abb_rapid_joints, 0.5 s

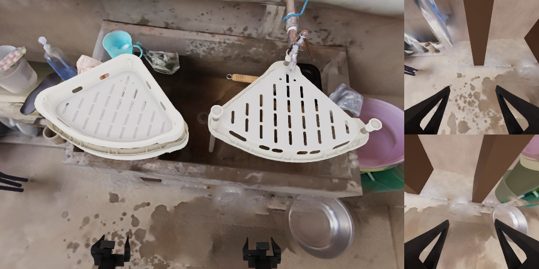R joints 5 -9 1 96 1 -41 1, 602 -284 -346, 78 -7 -62, 3 -99 16, 89. L joints -6 7 0 -98 1 39 0, 593 275 -346, 79 5 -61, -2 -99 -11, 89. Torso joints -590. Base. Camera 644 -42 677, 36 0 -93, 3 -100 2
T_ROB_R: MoveAbsJ [4.9,-8.8,0.6,96.5,1.0,-40.5,0.6], vmax, fine, tool0;
T_ROB_R: g_MoveTo 89.1;
T_ROB_L: MoveAbsJ [-6.4,7.5,-0.1,-97.9,0.5,39.4,0.4], vmax, fine, tool0;
T_ROB_L: g_MoveTo 89.0;
Set_torso [-590.0];
Set_base [0.0,0.0,0.0];

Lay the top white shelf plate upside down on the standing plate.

T_ROB_L: g_MoveTo 88.9;
Set_base [19.5,9.8,0.0];
